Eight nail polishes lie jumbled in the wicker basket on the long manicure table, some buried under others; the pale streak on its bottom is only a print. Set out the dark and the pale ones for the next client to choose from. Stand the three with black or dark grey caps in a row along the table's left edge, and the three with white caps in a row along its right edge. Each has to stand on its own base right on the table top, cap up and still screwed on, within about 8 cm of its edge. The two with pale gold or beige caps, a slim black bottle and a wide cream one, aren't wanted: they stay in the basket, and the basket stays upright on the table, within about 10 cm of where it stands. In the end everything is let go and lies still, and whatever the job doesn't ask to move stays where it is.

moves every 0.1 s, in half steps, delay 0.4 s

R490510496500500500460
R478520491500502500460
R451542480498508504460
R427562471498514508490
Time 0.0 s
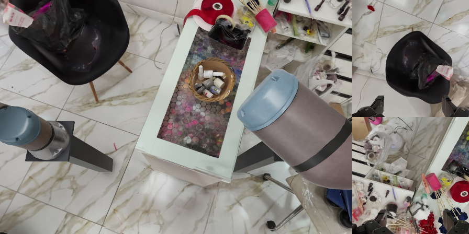C571 R634618395502589546400502500088 L362619395499587549400498501088

R398586459495532522460
R376604450491548532468
R359618442488570547482
R349624439485586555486
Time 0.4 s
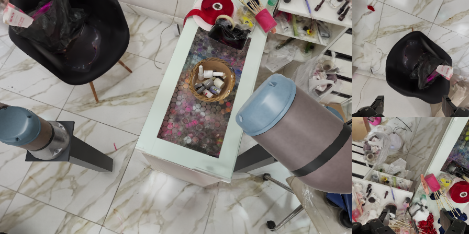C571 R631620394502589546400501501074 L362619395499587549400498501088

R345628437481598559489
R343630435477604561500
R343632433475608561500
R341632433473610561500
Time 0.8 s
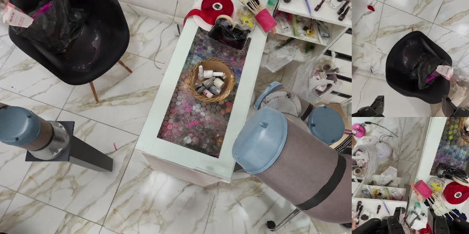C571 R617632389499590543402489519042 L362619395499587549400498501088

R339634431469614560500
R337638432467616560500
R337642430465614556500
R335650430462612552500
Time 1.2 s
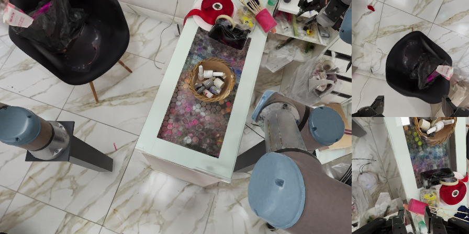C571 R599647382492592537424471557034 L362619395499587549400498501088

R341652433468598544500
R349654439472582535500
R374642452479560525500
R398630463485540517500
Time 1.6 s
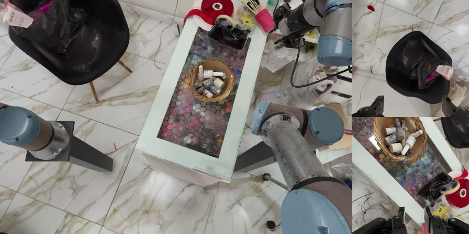C571 R582661375486594531461466586034 L362619395499587549400498501088

R431600477492522508500
R455578488496512504500
R474550495498506502500
R486530499
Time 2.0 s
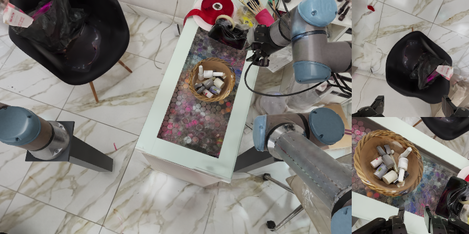C571 R564678369481595526498473596034 L362619395499587549400498501088

R492516500
R496508500
R498504500
hold
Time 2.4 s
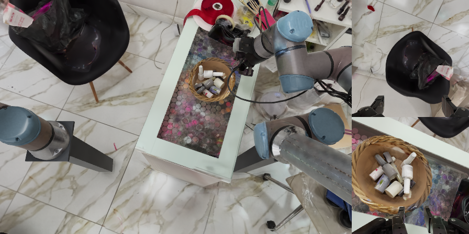C571 R558688367480595525505476597034 L362619395499587549400498501088

hold
hold
hold
R488516499502500500488
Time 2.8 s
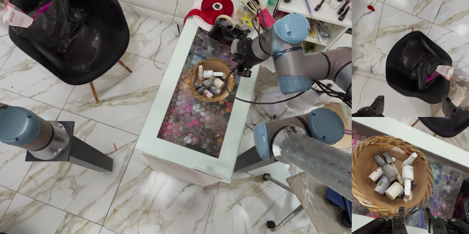C571 R557689367480595525506476597034 L362619395499587549400498501088

R474532495504500498488
R460554496506500498488
R450574498506500498490
R452580502506500498494
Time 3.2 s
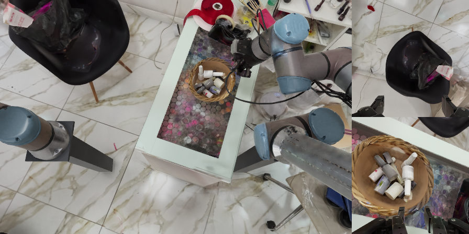C571 R557690367480595525506476597034 L362619395499587549400498501088

R456582506
R466574508
R474564509
R482552509
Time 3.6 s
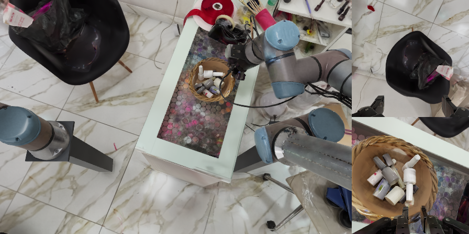C571 R553695366481595526506474596022 L362619395499587549400498501088

R488540509
R492532508
R494526506
R496522506
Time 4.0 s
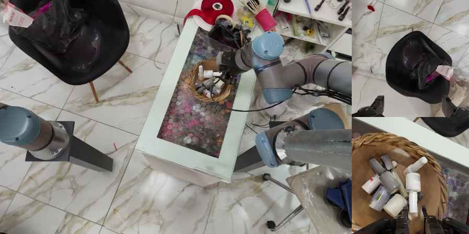C571 R548704367481594528505473596023 L362619395499587549400498501088

R496522506
R496516504
R498512504
R498506502500500500478
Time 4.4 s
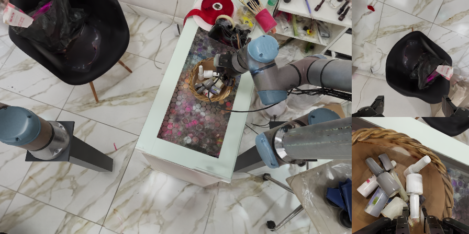C571 R547709368481594528505473596023 L362619395499587549400498501088

R500502502500500500478
R500500500500500500478
hold
R500500500500500500485
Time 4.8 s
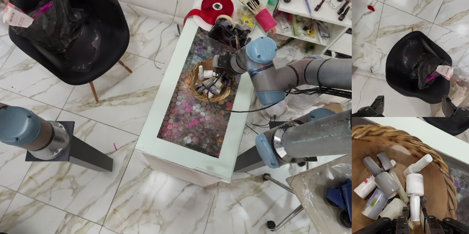C571 R547711369481594528505473596023 L362619395499587549400498501088

R500500500500500500486
R500500500500500500486
R500500500500500500486
R500484500
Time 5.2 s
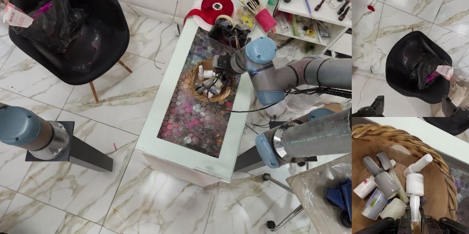C571 R547711369481594528505473596014 L362619395499587549400498501088

R500468500
R498430498
R498398496
R498360490
R499330484
R509322474504498498490
R516322461508494496490
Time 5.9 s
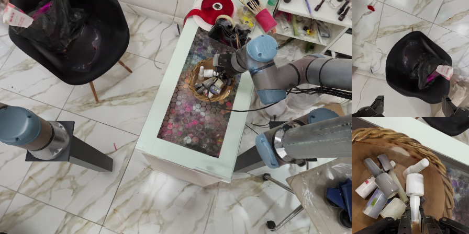C571 R547707369482594528505473596015 L362619395499587549400498501088

R535354440525476477490
R550386422542458462490
R560426409555440439490
R566458405567428425490
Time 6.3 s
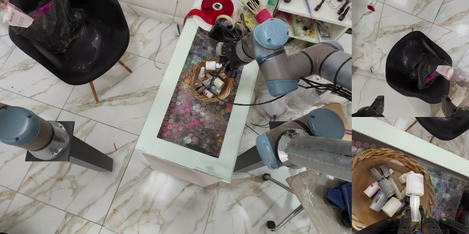C571 R547690367482594528505472596015 L362619395499587549400498501088

R568488407566426411490
R566504411566426405490
R562524417561428395490
R558538421559432387490
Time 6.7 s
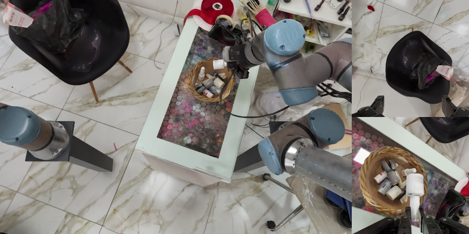C571 R552675359490591539486460590015 L362619395499587549400498501088

R551558432554436377490
R545572438550442372490
R536594450542452380490
R528610459535462392490
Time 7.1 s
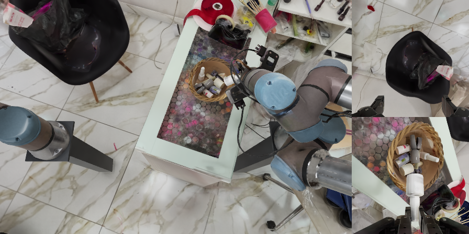C571 R560676348508578562444453568015 L362619395499587549400498501088

R517614471524472423490
R513614479516482449490
R507596488509490472490
R506578492505494486490
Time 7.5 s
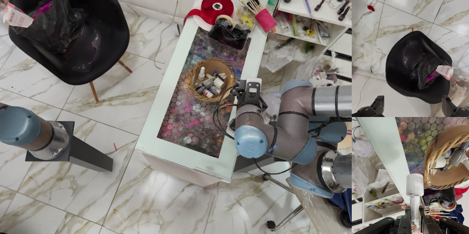C571 R566685340526555579412480543015 L362619395499587549400498501088

R504552496504498494490
R502532498
R502516498
R500508500
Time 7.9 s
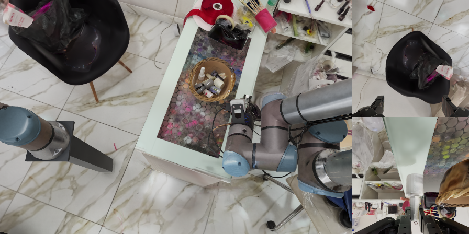C571 R568698337532541586406501534014 L362619395499587549400498501088

hold
hold
hold
hold
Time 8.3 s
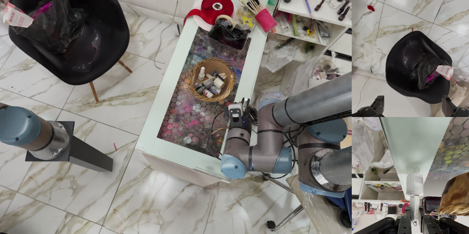C571 R568703337532539586406502534014 L362619395499587549400498501088

hold
hold
R500502500 L510504498500500500462
R500506498 L522508495500500500462
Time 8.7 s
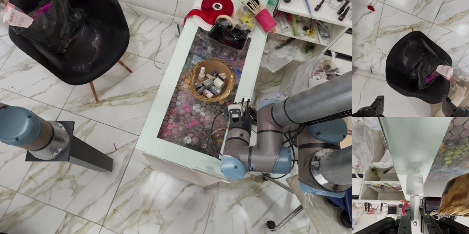C571 R568703337532539586406502534014 L362619395499587549400498501088

R500508498 L547520488500500500462
R500508498 L571530483
R500508498 L609544473498504502478
R500508498 L639556466498508502493
R500506500 L664566458498512504500
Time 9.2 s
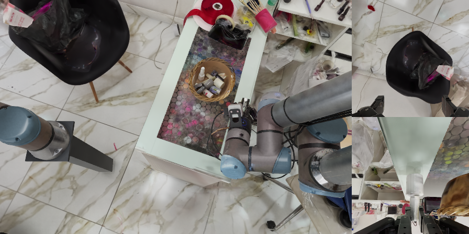C571 R568704337532539586406502534014 L363619395499587549400498501080

R500504500 L680572454498516506500
R500502500498500500524 L690574451498522508500
R500500500498500500524 L696576449498526508500
R502500500498500500524 L698576449498530510500
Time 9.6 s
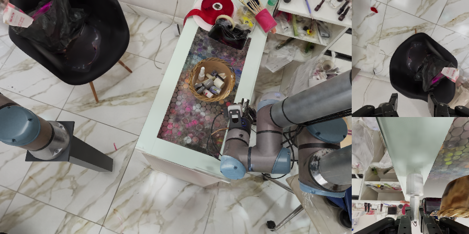C571 R568705337532539586406502534014 L375623393499587549400498502050

R500500500498500500524 L700576449496534510500
R497486488498500500522 L700576449497536512500
R493472478500500500508 L700578447497538512500
R486444459 L700578447497538512500
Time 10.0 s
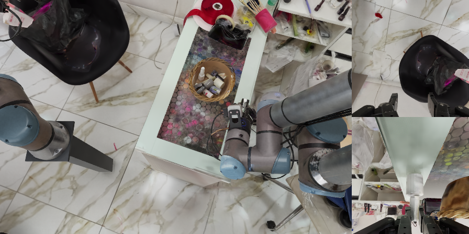C571 R568705337532539586406502534015 L397632387501588548401495510050

R477420443 L700578447499538512500
R477406437 L702578447498538510500
R477400433 L702578447498538510500
R481412443 L702578449498538510500
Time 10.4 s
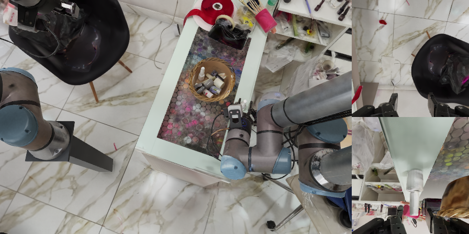C571 R568704336532540586406502534038 L421641382504589546403491524050

R484426453 L702578449498538510500
R491448468 L702578447498538510500
R493468480 L702576447498538510500
R495482488 L702578447498538510500
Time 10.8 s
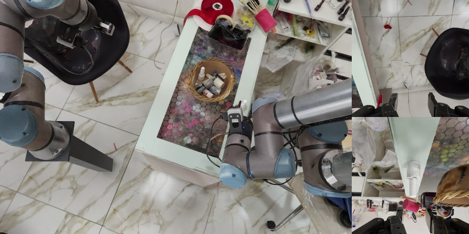C571 R565694329532540586406502534038 L445650376507589545409487539050

R498490494 L702580449498538510500
R498494496 L702580449498536510500
R498496498 L700582449498536508500
L700584449500534508500
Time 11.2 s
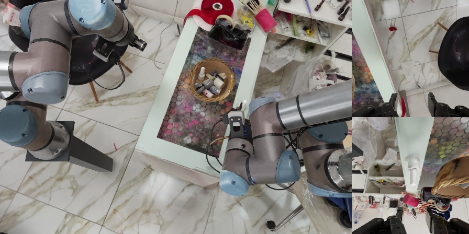C571 R564687324532540586406502534038 L470659370510590543417483553050

L700586449500530506500
L696590451500526506500
L692592453500520504500
L672592460500516502500
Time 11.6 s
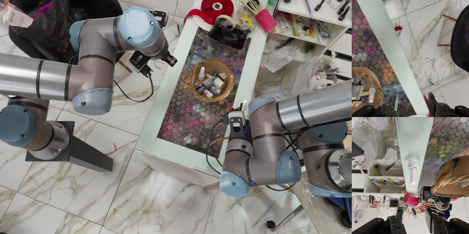C571 R564686324532540586406502534038 L493669364512590541427481565050

L655592467500510502500
L621582478500508502500
L592572488
L564558497
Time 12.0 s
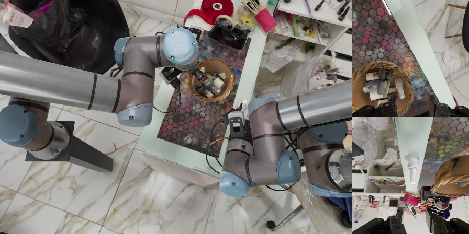C571 R564686324532540586406502534038 L517679358514591539435479573050

L542548502
L526534503
L516522503
L508512502
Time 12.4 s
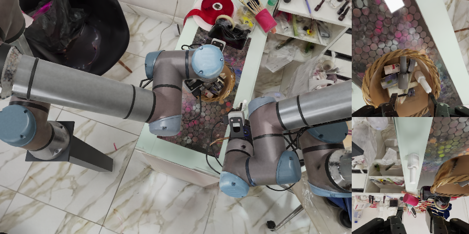C571 R564686324532540586406502534038 L532689355515591539438478575050

L504506500
L502504500
hold
hold
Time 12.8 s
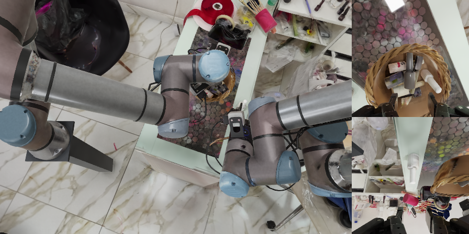C571 R564686324532540586406502534038 L536693355515591539438478576050

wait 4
L494518498500500498489
L488536499500500498489
L482558501500502496489
L480576503
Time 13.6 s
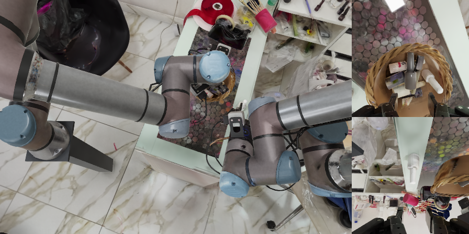C571 R564686324532540586406502534038 L537694355515591539438478576050

L484576507
L490572510
L495560512
L499548512
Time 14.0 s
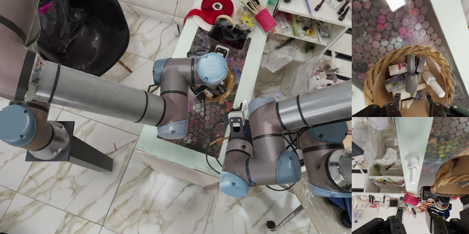C571 R564686324532540586406502534038 L536697355516591539438479576040

L501538512
L500530510
L500526510
L500524508
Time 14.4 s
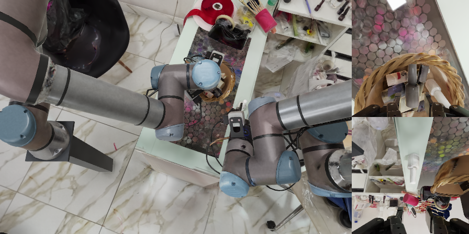C571 R564686324532540586406502534038 L535706356517591539439479576039

L500518506
L500512504
L498508502500500500461
L498504502500500500461
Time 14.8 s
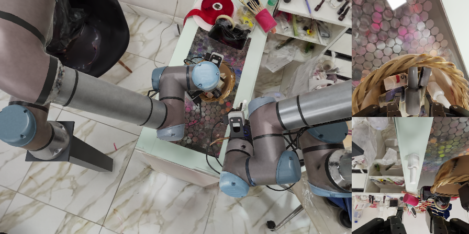C571 R564686324532540586406502534038 L535710358518591539439479576039

L498504502500500500461
L498504500
L498502500500500500475
L498502500500500502475
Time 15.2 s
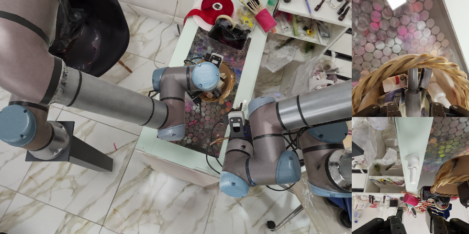C571 R564686324532540586406502534038 L535711358518591539439479576039

L498502500500500502475
hold
L500484502
L502466504
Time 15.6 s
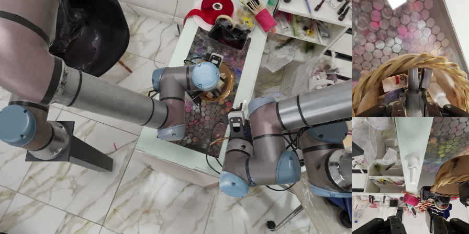C571 R564686324532540586406502534038 L535711358518591539439480576026

L507434516
L513402527
L498396546497488486490
L479400563495478476490
L461422572488452451490
L451444576479430427490
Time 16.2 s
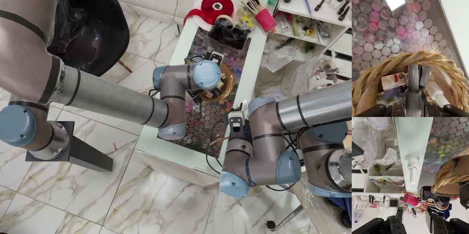C571 R564686324532540586406502534038 L535709359517591539439479576026

L449464572468412407490
L451476566459404396490
L453484560449400390490
L455488556439402389490
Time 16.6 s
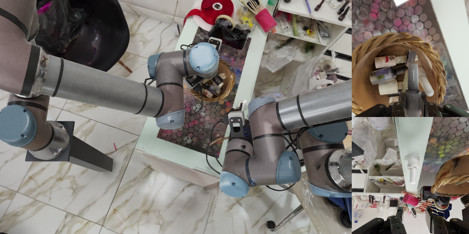C571 R564686324532540586406502534038 L534698366522590538431486571026

L456490554429406389490
L456494554421410390490
L456498554413416392490
L454500554407420392490
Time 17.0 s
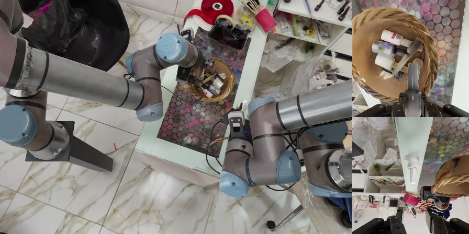C571 R564686324532540586406502534038 L528695374542582538412528538026

L454502552399428395490
L454506550393434395490
L456510550385444397490
L456514548381452399490
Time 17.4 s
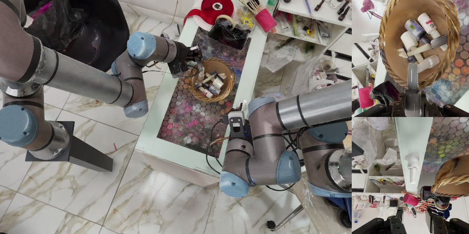C571 R564686324532540586406502534038 L523695381564569534430571490026

L456520548375460402490
L458524548371468404490
L454544550372478412490
L452562550374486416490
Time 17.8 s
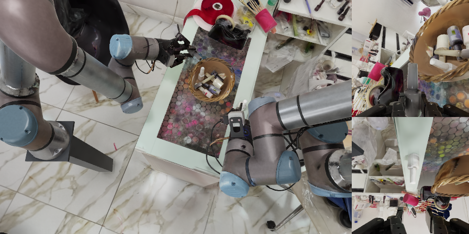C571 R564686324532540586406502534038 L518696387582550530474577442026

L458582544403494436490
L464596536432498457490
L473590523461500476490
L483578515479500487490
